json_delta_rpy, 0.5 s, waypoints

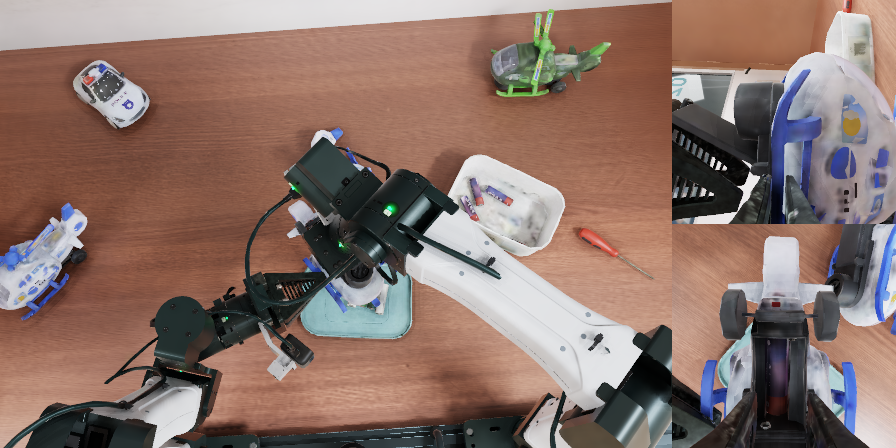R 274 19 203, 24 20 -95, 57 -82 -3, 23. L 223 49 169, 38 -92 -4, -4 3 -100, 5. Camera 54 33 900, 32 -2 -95, -6 -100 0

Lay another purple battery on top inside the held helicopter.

{"right": {"position": {"x": 53.2, "y": -43.6, "z": 25.1}, "rotation": {"roll": -0.7, "pitch": -1.2, "yaw": 2.8}}, "left": {"position": {"x": 0.1, "y": 0.1, "z": 0.0}, "grip": 0.00}}
